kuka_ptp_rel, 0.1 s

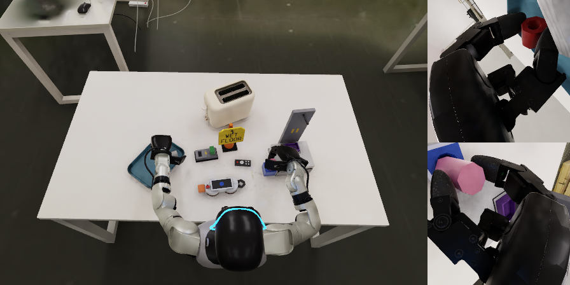R joints -19 -52 14 -8 -22 31 38, 331 -188 90, -3 35 -93, 99 12 1, 27, tips 5 67 131, 3 103 127, -40 45 61. L joints -38 34 -22 53 61 1 7, 432 285 26, 27 24 -93, -96 15 -24, 23, tips -2 -72 130, -2 -99 133, -41 -42 56. Camera -120 48 1046, 50 1 -87, 1 -100 0

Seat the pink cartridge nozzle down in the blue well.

R: PTP_REL {A1 0.26, A2 0.26, A3 0.16, A4 0.54, A5 -0.08, A6 -0.52, A7 -0.50}
R: GRIP(0.0)
L: GRIP(0.0)
